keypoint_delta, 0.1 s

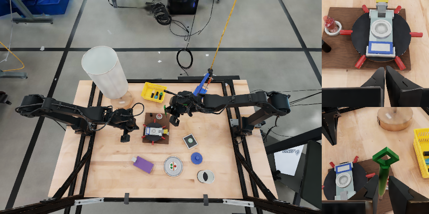R 29 753 324, -74 65 17, 29 8 95, 10. L -139 831 247, 65 76 -2, -2 -1 -100, 0. Camera 932, -1 91 41, 100 1 0

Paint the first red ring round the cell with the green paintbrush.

R490511510496490508489488491 L500500500500500500500500500
